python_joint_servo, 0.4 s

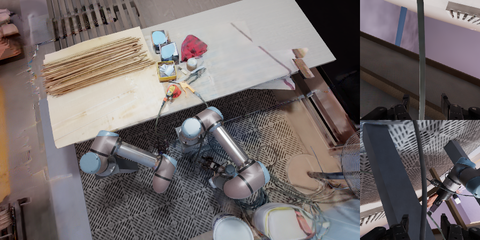R joints -77 -7 104 -116 -117 -163, -179 -361 -338, 72 62 -29, -49 77 41, 53. L joints -41 21 70 -46 -34 -234, 124 -92 -339, 89 -24 40, 36 90 -26, 52. Camera -219 -160 1247, 27 -9 -96, -34 -94 0
right.servo_j([-1.348, -0.121, 1.809, -2.027, -2.040, -2.838])
right.gripper.move(0.053)
left.servo_j([-0.714, 0.365, 1.214, -0.811, -0.593, -4.090])
left.gripper.move(0.052)

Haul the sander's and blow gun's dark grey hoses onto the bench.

right.servo_j([-1.369, -0.105, 1.845, -2.088, -2.061, -2.862])
right.gripper.move(0.052)
left.servo_j([-0.673, 0.352, 1.221, -0.763, -0.563, -4.142])
left.gripper.move(0.053)
